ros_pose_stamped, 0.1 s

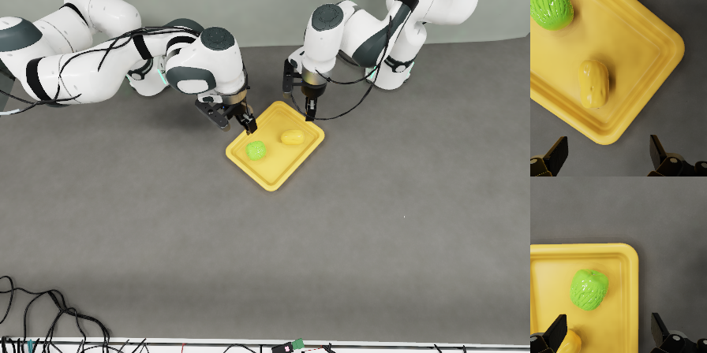R 334 -81 178, 0 0 -100, -68 -73 0, 89. L 269 155 166, -1 0 -100, -100 8 1, 86. Camera 797 37 934, -34 -4 -94, 0 100 -4
right_pose: {position: {x: 0.3344, y: -0.0814, z: 0.1782}, orientation: {x: -0.931, y: 0.364, z: 0.001, w: 0.002}}
right_gripper: {position: 0.0886}
left_pose: {position: {x: 0.2686, y: 0.1546, z: 0.1665}, orientation: {x: 0.679, y: -0.734, z: -0.003, w: 0.005}}
left_gripper: {position: 0.0860}

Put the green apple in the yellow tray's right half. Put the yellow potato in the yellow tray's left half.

finished: true
